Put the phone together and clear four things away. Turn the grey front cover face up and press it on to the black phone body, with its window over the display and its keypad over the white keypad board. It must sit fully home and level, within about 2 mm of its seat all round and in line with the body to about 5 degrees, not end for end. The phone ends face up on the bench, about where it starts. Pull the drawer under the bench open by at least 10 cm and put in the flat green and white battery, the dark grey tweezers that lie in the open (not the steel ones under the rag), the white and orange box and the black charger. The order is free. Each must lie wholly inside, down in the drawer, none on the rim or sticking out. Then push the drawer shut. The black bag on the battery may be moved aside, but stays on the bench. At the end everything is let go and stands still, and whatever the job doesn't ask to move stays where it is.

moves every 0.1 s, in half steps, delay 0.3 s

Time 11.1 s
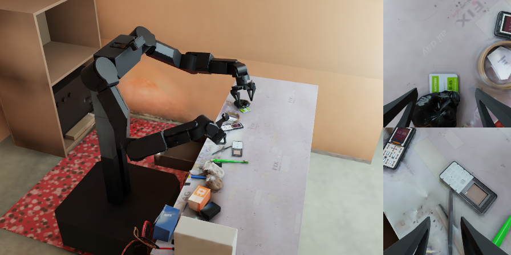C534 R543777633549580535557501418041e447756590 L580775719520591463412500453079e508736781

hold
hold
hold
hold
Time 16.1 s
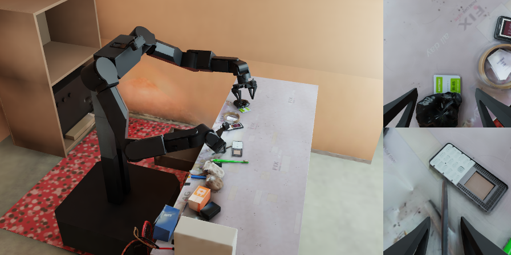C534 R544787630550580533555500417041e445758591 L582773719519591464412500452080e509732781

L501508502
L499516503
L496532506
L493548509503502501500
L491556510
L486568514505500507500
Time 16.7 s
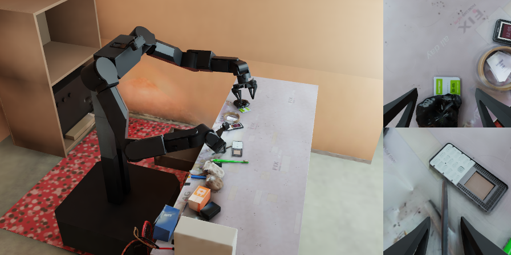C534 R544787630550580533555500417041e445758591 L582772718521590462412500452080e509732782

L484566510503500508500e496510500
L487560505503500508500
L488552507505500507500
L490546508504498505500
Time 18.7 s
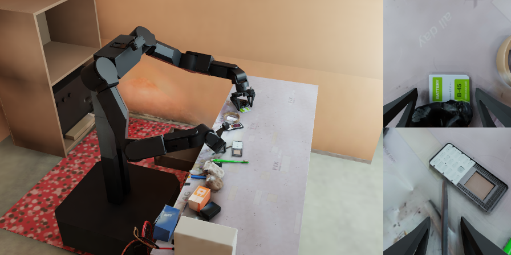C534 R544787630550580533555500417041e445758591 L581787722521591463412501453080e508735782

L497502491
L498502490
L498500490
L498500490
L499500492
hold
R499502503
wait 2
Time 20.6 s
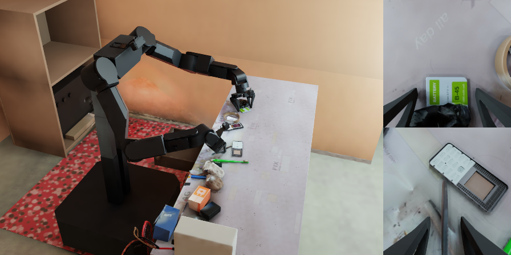C534 R544787630550580533555500417041e445758591 L581788721520591463411501454080e508735781

R497496503500500500493 L501500502500500500460
R497496503500500500493 L500500500500500500460
R497496503500500500493 L501500502500500500460
R499496503
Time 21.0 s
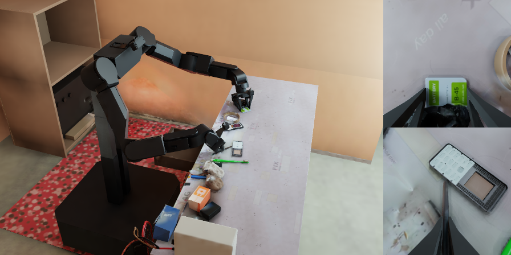C534 R544787630551579533555500416007e445758591 L581788720520590463411501453055e508735781

R499496503
R499496503
R499496503
R503488501 L504498492
R506482500 L506494483
R510444498 L512470464
R512404498499498498493 L514450446
R478404532499474492493 L483410449
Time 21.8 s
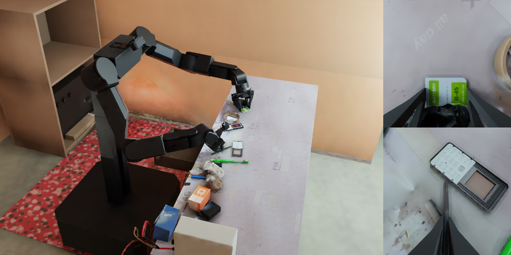C534 R543787630550580533555500416007e445758591 L581788720520591463412501453055e508735780

R444408563503454486493 L453378466495502493490
R412444575500446487493 L411398494496506489490
R399476584498444490493e477482466 L383442535500504489490
R389504592500442496493e480484469 L403482566507500495490e440470603
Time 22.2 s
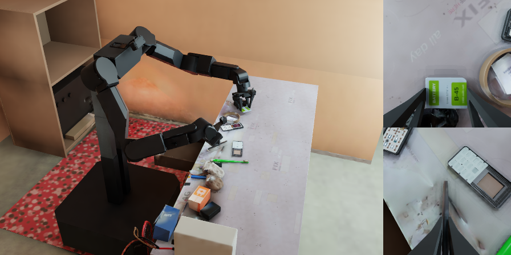C534 R537779635542582539564504423007e445757589 L579780712517592464413497451055e509736779

R391506585496442495493 L436480553506500493490e463452580
R427534561500460496493 L481468537507500489490
R453568545502474495493 L498470529504502492490
R479594518500490500493e486520514 L507480531503498497490
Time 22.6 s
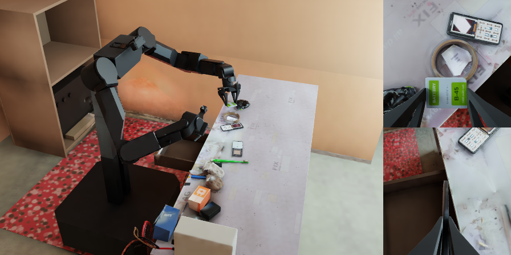C534 R516778651527581552588501453007e440756585 L559773711516591461412496453055e501737789

R496598508e491518516 L511484534505496496490e500458528
R509582495 L512482534504496494490e502454529
R511568496 L515480541508496493490
R511544507 L514478527502496495490
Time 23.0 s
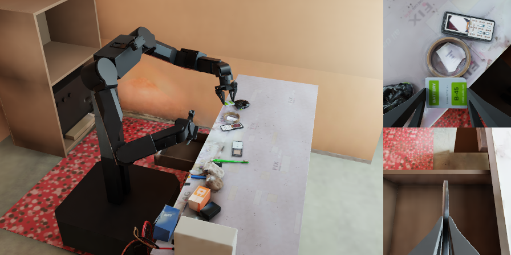C534 R506792658520580557595499469007e436759586 L556771710517590460411497455055e500734792

R512528510 L504488505
R512514509 L503492501
R511508507 L501496504e506472511
R510500509 L502498506e505474509
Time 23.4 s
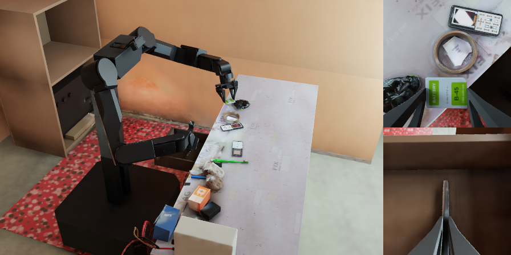C534 R506805657519581556595500468007e434762588 L558770714519591463411500454055e500730795

R510496509 L498502507
R510492511 L497506499
R512492510 L497506497
R512492510 L497504497
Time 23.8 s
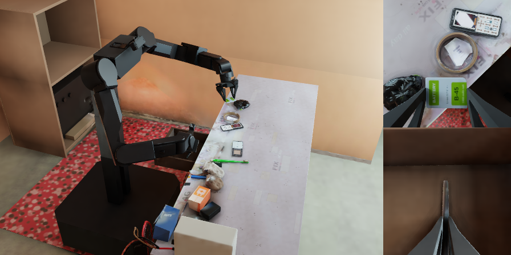C534 R506808656519581555595500467007e434762589 L558768715520591463411501454055e501726796

R511492507 L497504499
R508494499 L497504499
R506496498 L497504499
R506496498
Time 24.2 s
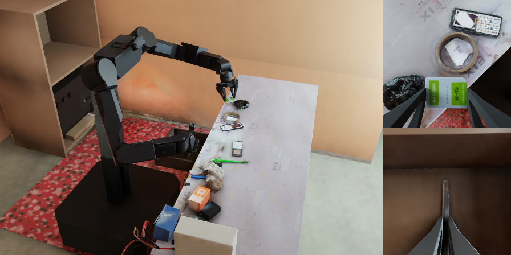C534 R506808658519580556595501468007e435762589 L558768715520591463411501454055e501726796

R504496499
R504496499
R504496499
R504496499
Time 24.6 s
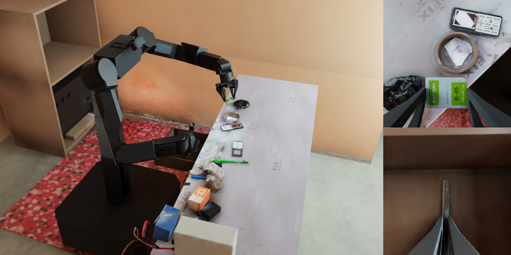C534 R506808658519580556595501468007e435762590 L558769715520591463411500454055e501726796

R504496499
hold
hold
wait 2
R500500500500500500540
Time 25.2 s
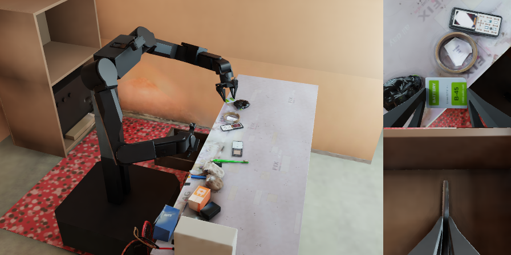C534 R507808658519580556595500468007e435762589 L558769715520591463411500454055e501726796

R500500500500500500540
R500500500500500500540
R500500500500500500534
R500500500500500500521
R500500500500500500510
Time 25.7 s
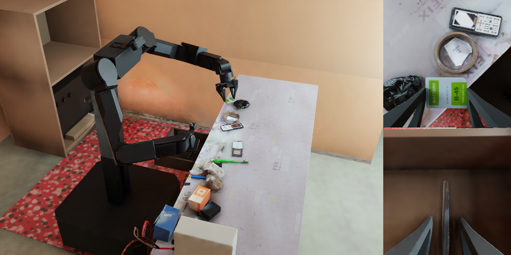C534 R507808658519580556595500468041e435762589 L558769715520591463411500454055e501726796

hold
hold
hold
hold
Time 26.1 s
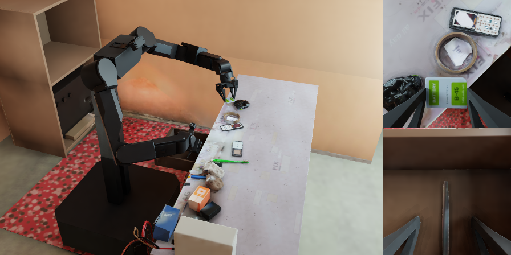C534 R507808658519580556595500468069e435762589 L558769715520591463411500454055e501726796

R503492497
R506484493
R510450492
R509420490
R507376495
R502350495500500494500 Le504484505
R503354461492500495500 L483502476500506500490e509490497
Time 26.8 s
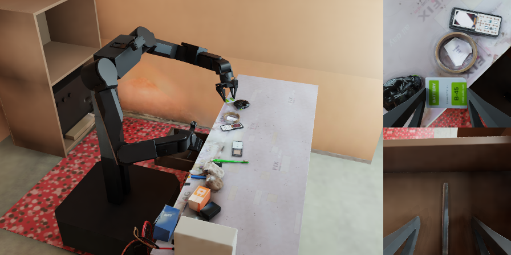C534 R507803658517581557595503468069e437761588 L558769715520591463411500454055e501726796

R507366431486500497500 L470500458501514497490
R513416378475506501500e508388412 L443498410497524497490
R513458350470508505500e493380411 L422506375497532499490
R506490330464508513500 L405508341494540500490
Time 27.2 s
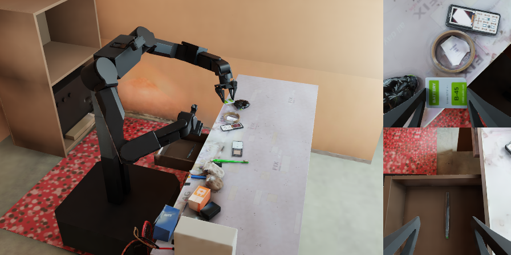C534 R508778655515582555595504469069e441752582 L556770714518591463411500455055e502725795

R511500332468510516500 L395506319490546502490
R514498335469512515500 L397504329490544502490
R514494331469514514500e494400460 L403502340492540501490e547536391
R514492329469516515500e498396465 L401502340492540501490e548528380
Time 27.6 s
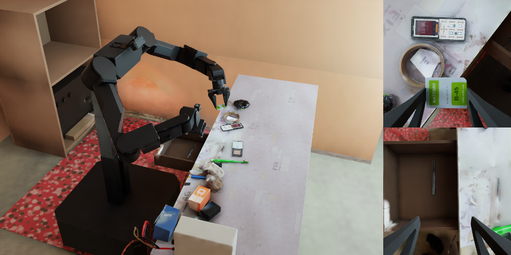C534 R511767626512593536594501467069e442730567 L541773695511592463403501474055e507730786

R509490322466516517500 L399500341494540500490
R511492328469516515500 L396500340492540501490
R506496331471514515500 L395502341492540503490
R509492328471516515500e529434504 L399508347494538502490e528510351
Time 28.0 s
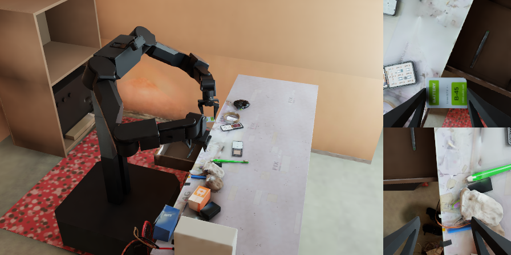C534 R514765599506598516593500463069e443715562 L527775675503592461400501494055e513736771

R510490330469518514500e543434514 L407510351496536500490e523498349
R508520365474516512500 L427542382497530499490
R506556412486512509500 L441572404496520501490
R502568470498508507500 L464600447501510504490
